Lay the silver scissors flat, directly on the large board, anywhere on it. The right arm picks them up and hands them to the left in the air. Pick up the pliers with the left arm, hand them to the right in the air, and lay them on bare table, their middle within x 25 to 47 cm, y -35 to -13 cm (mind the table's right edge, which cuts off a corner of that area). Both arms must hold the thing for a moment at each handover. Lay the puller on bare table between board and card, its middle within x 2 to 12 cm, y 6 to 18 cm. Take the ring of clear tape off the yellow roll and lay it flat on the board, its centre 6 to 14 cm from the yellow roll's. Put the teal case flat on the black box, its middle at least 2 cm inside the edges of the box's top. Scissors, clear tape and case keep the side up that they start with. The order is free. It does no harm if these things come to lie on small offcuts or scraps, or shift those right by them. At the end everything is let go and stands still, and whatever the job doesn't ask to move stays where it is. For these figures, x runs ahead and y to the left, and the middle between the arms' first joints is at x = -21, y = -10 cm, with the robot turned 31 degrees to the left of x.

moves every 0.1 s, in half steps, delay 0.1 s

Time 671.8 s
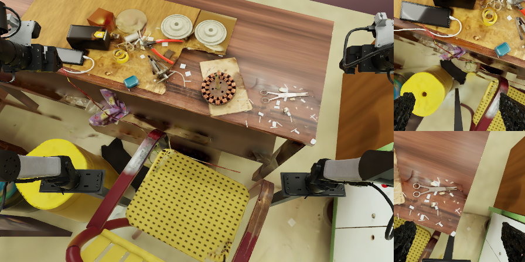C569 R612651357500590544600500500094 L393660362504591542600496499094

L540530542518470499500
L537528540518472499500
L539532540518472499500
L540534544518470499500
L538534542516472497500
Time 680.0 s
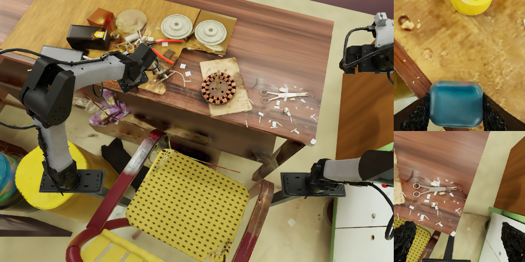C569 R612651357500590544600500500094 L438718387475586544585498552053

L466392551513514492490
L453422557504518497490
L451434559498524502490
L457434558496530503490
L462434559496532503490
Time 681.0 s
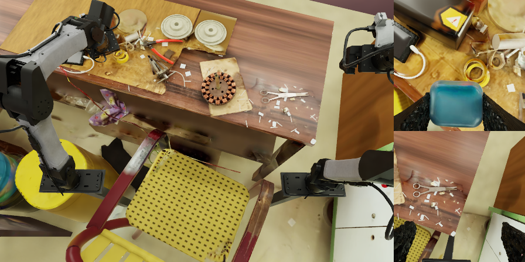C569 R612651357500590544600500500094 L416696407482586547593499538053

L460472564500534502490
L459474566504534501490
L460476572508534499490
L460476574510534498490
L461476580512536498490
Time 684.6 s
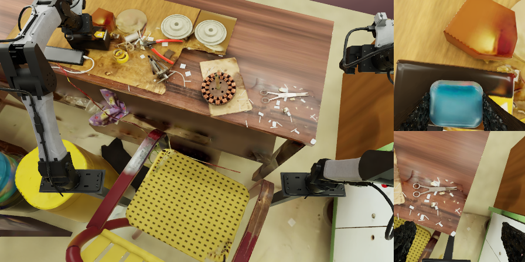C569 R612651357500590544600500500094 L392704435499588548600500503053

L498498500500500502521
L498498500500500502519
L498494500
L496494501
L496494501
L498494500
L498494500
L498494500
L498496500
L498494500
L498494500
L498496500
L500496500
L500496500
L500496500
L500496500
L500496500
L500496500
L498496500
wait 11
L500478500504500499500
L500458500508500499500
L502418500516500499500
L502378500524500500500
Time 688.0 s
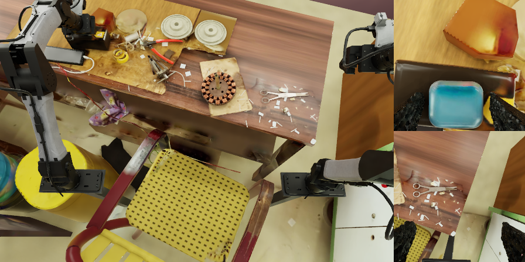C569 R612651357500590544600500500094 L392704436499588548600500502073

L522370488522504500500
L542384474516508499500
L562436461500512500500
L585484449486518500500
L582516445476518502500
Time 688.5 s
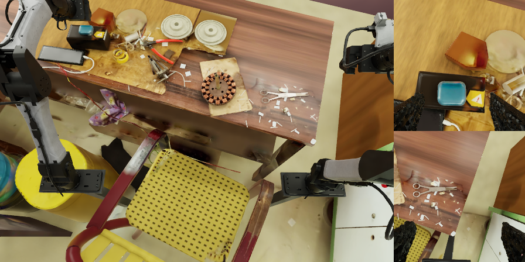C569 R612651357500590544600500500094 L397683435501580560600500499073

L575534440474516502500
L567542440474514502500
L557544443478512502500
L557558439476512502493
L553562440476512502493
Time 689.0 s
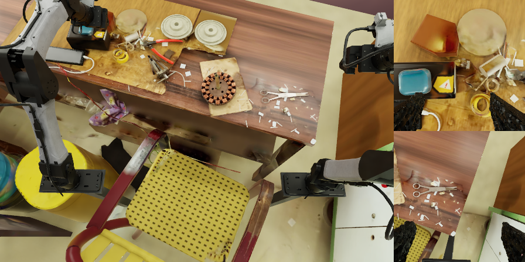C569 R612651357500590544600500500094 L412689429506586551599500488072

L550554447480510501500
L537538457486508502500
L526536465488506502500
L518532473490504502500
L515530479492502501500
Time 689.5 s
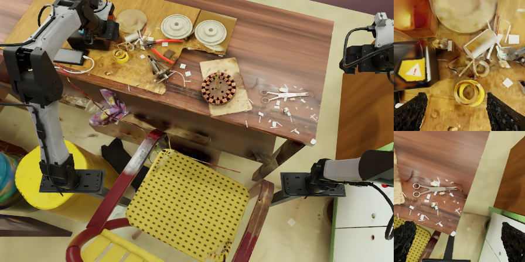C569 R612651357500590544600500500094 L419698422508590542598500482067

L515530481492502501500
L515532483492502501500
L513534482490502502500
L511538482490502502500
L511544480488502502500
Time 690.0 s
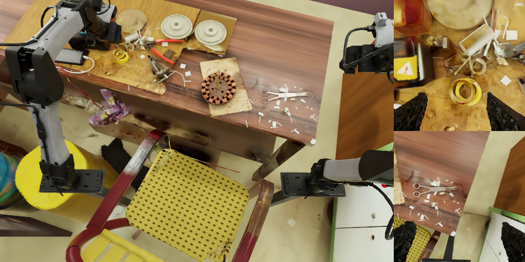C569 R612651357500590544600500500094 L421700421508591541598500480067

L511548480488502502500
L511546482488502502500
L509544482488500502500
L507542483488500502500
L507542484488500502500
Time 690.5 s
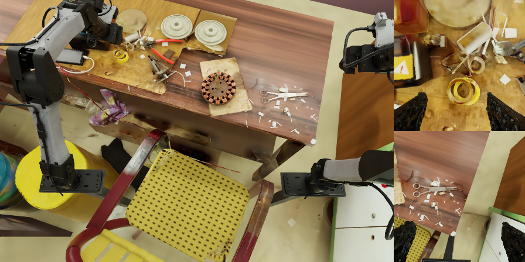C569 R612651357500590544600500500094 L422700420508591540598500480067

L505542485488500502500
L505542485488500502500
L504542485490500502500
L502536486490500502500
L499522492
hold
L500496500
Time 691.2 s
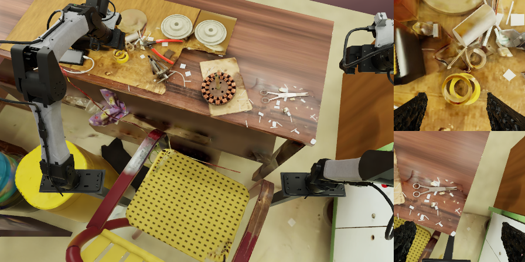C569 R612651357500590544600500500094 L423706418508593535598500479067

L500494502
L500494502
L500494502
L500494502
L500494502
L500494502
L500494500
L500494500
L500494502
L500494502
L500494500
L500494502
L500496502
L500496500
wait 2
L498508500498500500500
L496520503496500501500
L498530500494500501500
L498540498490500502500
L495546497488500502500
L495544495490500502500
L495540493490500502500
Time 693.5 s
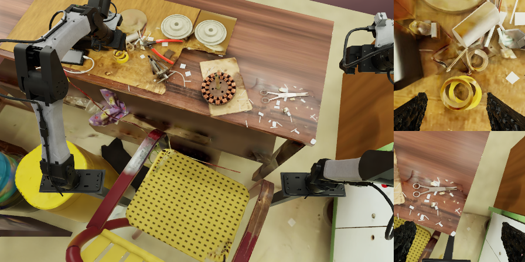C569 R612651357500590544600500500094 L423709419507594534598500479067

L494536491490500502500
L494542491490500502500
L494544491488500502500
L494538491490500502500
L495530493492500501500
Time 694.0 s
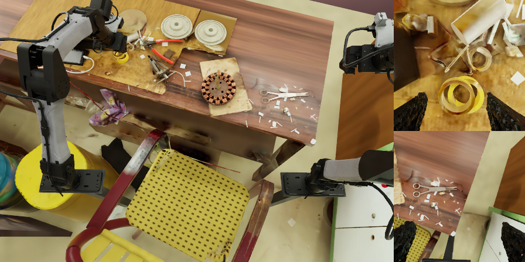C569 R612651357500590544600500500094 L423712419507595532598500479067

L495522493494500501500
L495520493494500501500
L495520493494500501500
L495520493494500501500
L495520493
L497518494
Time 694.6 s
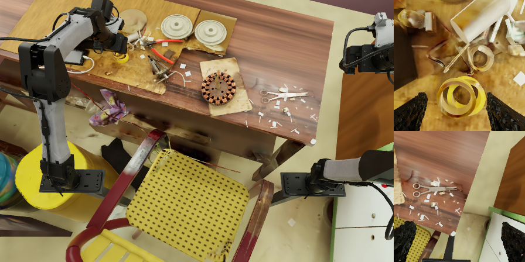C569 R612651357500590544600500500094 L423714419507595531598500479067

L497512494
L499506494
L499502496
L499502496
L499502496
L499502496
L499502496
L499502496
L499502496
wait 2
L500502498500500500460
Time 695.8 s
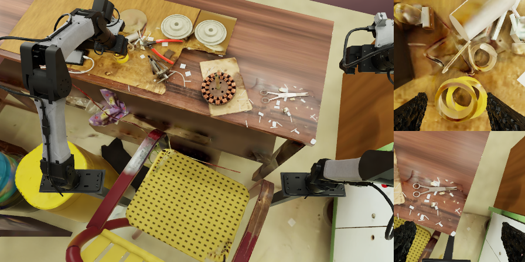C569 R612651357500590544600500500094 L423715418506595529598500479067

L500502498500500500460
L500500498500500500460
L500500498498500500460
L500500498498500500460
L500500498500500500460
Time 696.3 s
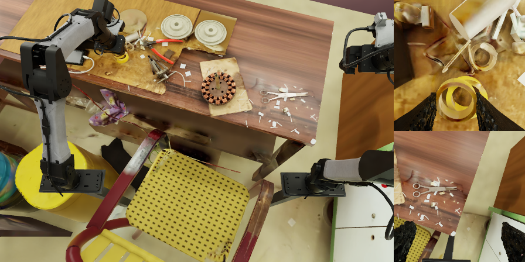C569 R612651357500590544600500500094 L423716418506595529598500479044

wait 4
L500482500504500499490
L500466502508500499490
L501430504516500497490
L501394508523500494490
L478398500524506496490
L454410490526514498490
